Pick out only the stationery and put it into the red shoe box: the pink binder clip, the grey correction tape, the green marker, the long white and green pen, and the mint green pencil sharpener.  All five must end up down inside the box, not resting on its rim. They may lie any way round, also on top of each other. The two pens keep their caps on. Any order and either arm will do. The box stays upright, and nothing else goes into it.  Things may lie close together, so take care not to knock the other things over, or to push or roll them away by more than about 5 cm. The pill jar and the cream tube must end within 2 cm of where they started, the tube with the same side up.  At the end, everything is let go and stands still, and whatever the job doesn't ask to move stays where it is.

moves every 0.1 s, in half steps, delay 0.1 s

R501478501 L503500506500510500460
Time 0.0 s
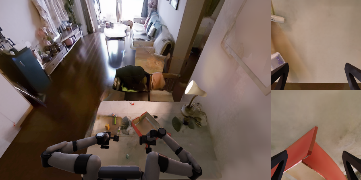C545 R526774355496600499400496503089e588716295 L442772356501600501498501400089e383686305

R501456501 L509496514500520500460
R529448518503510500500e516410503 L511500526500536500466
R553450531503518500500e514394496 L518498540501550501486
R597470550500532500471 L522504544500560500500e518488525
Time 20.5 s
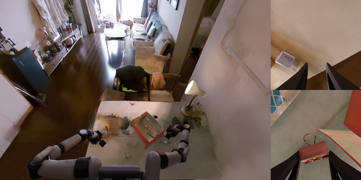C545 R587800390481598504431484570045e575721317 L422770358504600500438502422029e382674290

R511426502
R516398501
R505380513504502496490
R491378522507504493490
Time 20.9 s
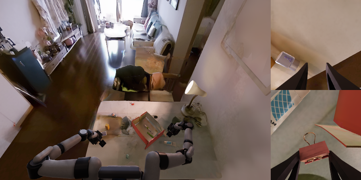C545 R588782391481598504432483571045e580712312 L422770358504600500438502422029e382674290

R455396532507502490490
R429410543506504487490
R405428554508506488490
R394442560508506488490
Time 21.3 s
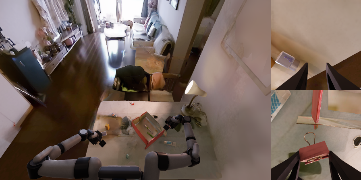C545 R578766398488599509434485573045e584703309 L422770358504600500438502422029e382674290

R387468562509506487490
R376484566509504487490
R374512564508504488490
R377530567508506488490
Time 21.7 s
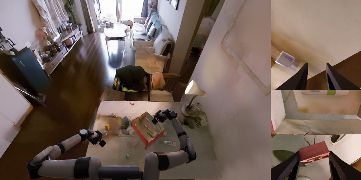C545 R558761410499599515437488577045e579705315 L422770358504600500438502422029e382674290

R388556555507504490490
R400574547505502491490e435542554
R434594532504502496490e444540538
R456604522503502497490
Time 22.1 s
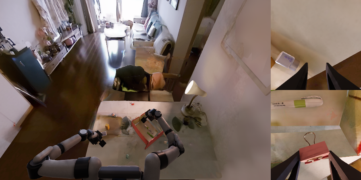C545 R538777421510598519439491579045e567715326 L422770358504600500438502422029e382674290

R475592513
R483586501
R483562498
R486542498
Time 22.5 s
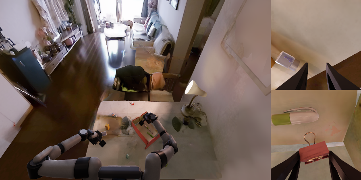C545 R537792423511597520441490580045e561721328 L422770358504600500438502422029e382674290

R487520499500496503516
R487506499500498503516
R490502499500498503515
R492502500
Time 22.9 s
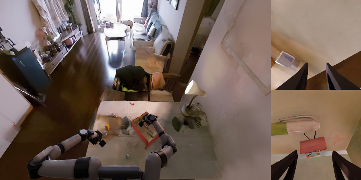C545 R537796423511597520441490580058e560723329 L422770358504600500438502422029e382674290

R492502500
R491502498
R493500499
hold
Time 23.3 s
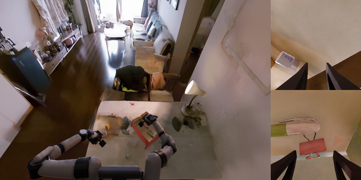C545 R536796423510597520441490580060e560723329 L422770358504600500438502422029e382674290

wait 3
R499480499
R499460501499502499500
R491424498499508499500
R491396495497516497500
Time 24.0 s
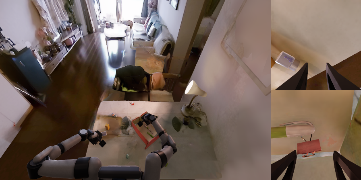C545 R533790422509598519442490581060e561721329 L422770358504600500438502422029e382674290

R459384482494528500506
R436390472489542503505
R410410459486550509500
R396420457486556512500e462446536
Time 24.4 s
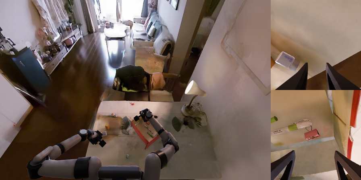C545 R525771418511599511463494593064e561716330 L422770358504600500438502422029e382674290

R384444455487558515500e450424544
R392450461488560513500
R398478464492562515500
R392506459492562517500
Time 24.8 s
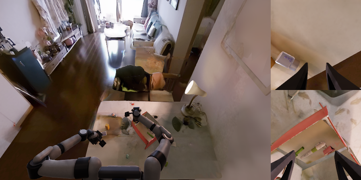C545 R503761409502600498506502600064e551707337 L422770358504600500438502422029e382674290

R389550450491558519500
R393568454494554519500e426550514
R420592466496538513500e441568500
R445602472496522507500
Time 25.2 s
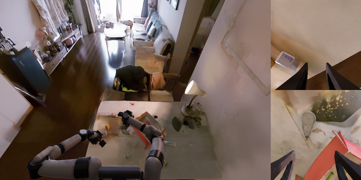C545 R481773400487599497546509588064e536715341 L422770358504600500438502422029e382674290

R472588483496512504500
R488566492499506501500
R497530503
R496508502
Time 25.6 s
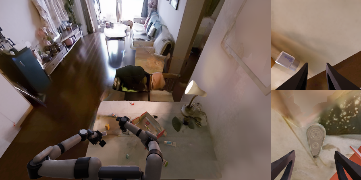C545 R477787397485599495551511585064e531725339 L422770358504600500438502422029e382674290

hold
R504498504
R504498504
R504500504
R503500503
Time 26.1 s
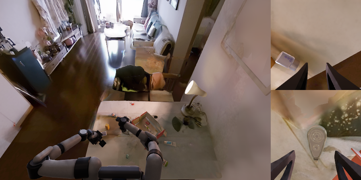C545 R477787397485599496551511585064e530726338 L422770358504600500438502422029e382674290

hold
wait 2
R497522503499502499500
R493544505499506499500
R487560499
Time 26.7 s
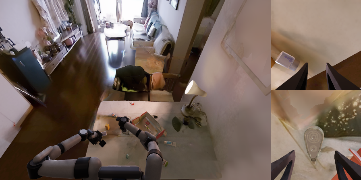C545 R477789398486599497552510585064e529727338 L422770358504600500438502422029e382674290

R483560495
R486544495
R491530495
R493512499500500503460
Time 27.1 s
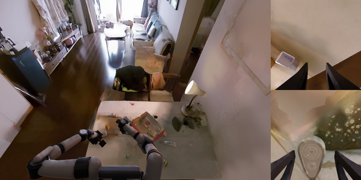C545 R476800398486599496553511584064e525733336 L422770358504600500438502422029e382674290

R496502499500500503460
R497500497499500501460
R496500496500498500460
R497500497500498500460
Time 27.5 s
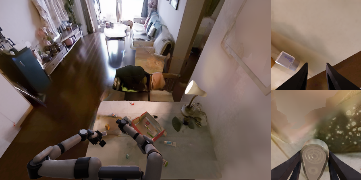C545 R475801398485599496554511584042e524734335 L422770358504600500438502422029e382674290

R497500497499500501460
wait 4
R499482499
R499466499
R510428507501498501490
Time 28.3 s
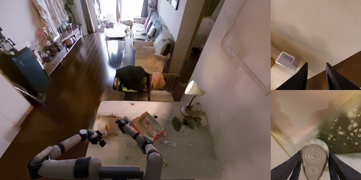C545 R474798397484599496553512584042e526732336 L422770358504600500438502422029e382674290

R527402511501496501490
R551384522503496503490
R565380524504496504490
R585390526503496508490
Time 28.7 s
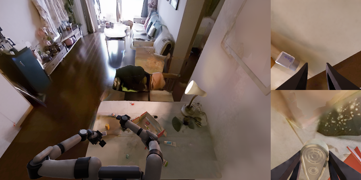C545 R478780399480598495549514586042e534723339 L422770358504600500438502422029e382674290

R596400528502496510490
R615428534502494513490e591438480
R618448534502492513490e588448472
R613484533503494511490
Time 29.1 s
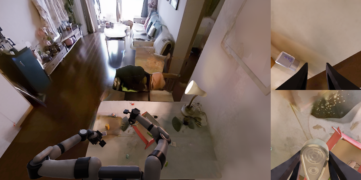C545 R499762405470595494542518589042e552712336 L422770358504600500438502422029e382674290

R600510526501494511490
R571560511498494509490
R555592504495498506490e516528482
R533616500496500504490e502538489
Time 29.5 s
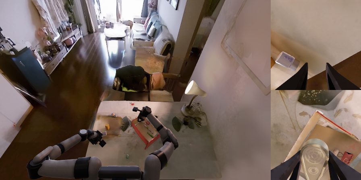C545 R512766409464593495536519591042e560712332 L422770358504600500438502422029e382674290

R526618502
R510604498
R500590497
R496558504
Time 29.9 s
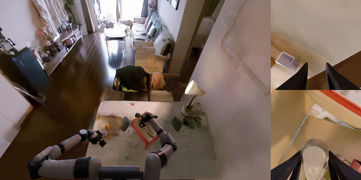C545 R517791408463593492536522591042e559721330 L422770358504600500438502422029e382674290

R499536507
R500516506501500501516
R502504504500500500516
R503500506501500499515
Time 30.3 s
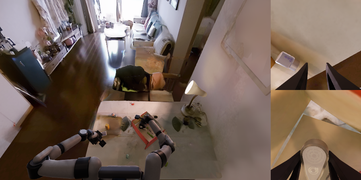C545 R516795408463592492536522591047e557724330 L422770358504600500438502422029e382674290

R503498506
R502498504
R502498504
hold
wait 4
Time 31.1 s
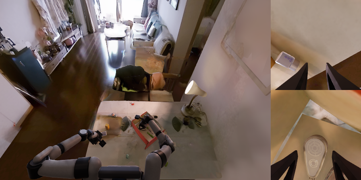C545 R517796408463593493536522591056e557723330 L422770358504600500438502422029e382674290

R501476501
R501454501
R499412499500498500494
R502386491499498499494
R494384473501484496500
